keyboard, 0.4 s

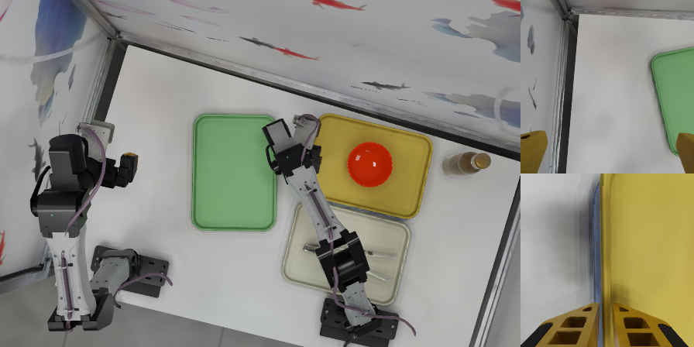R 115 1485 115, 34 92 19, 93 -30 -22, 8. L -341 1222 98, 11 87 48, 97 0 -22, 94. Camera 1543, -1 100 4, 100 1 0

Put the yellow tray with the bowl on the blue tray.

R> f16 e1 x8
